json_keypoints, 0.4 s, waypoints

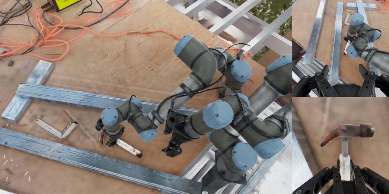R 629 220 39, 0 0 -100, -38 -93 0, 29. L 374 311 420, 46 -1 -89, -2 -100 0, 88. Camera 393 636 1287, 9 -50 -86, -99 -17 0
{"right": {"points": [629.4, 219.8, 159.1, 638.8, 242.6, 39.1, 620.2, 197.1, 39.1]}, "left": {"points": [318.7, 311.9, 526.4, 373.0, 257.2, 419.8, 374.7, 364.8, 419.8]}}

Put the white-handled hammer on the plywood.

{"right": {"points": [628.7, 219.5, 142.2, 632.6, 228.9, 22.2, 625.0, 210.1, 22.2]}, "left": {"points": [318.7, 311.9, 526.4, 373.0, 257.2, 419.9, 374.7, 364.8, 419.8]}}
